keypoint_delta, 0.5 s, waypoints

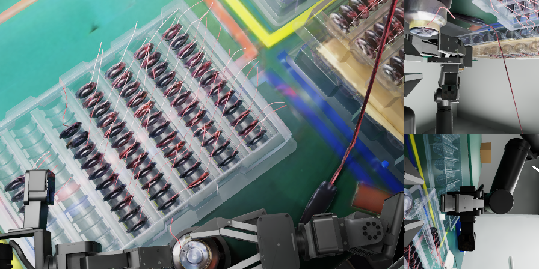R 0 775 43, -99 3 -12, -12 -1 99, 45. L -53 737 37, 99 0 11, 0 -100 0, 15. Camera 884, 0 97 26, 100 0 0

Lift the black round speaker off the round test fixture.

R500500500498500512501500488 L500500500500495500500504500
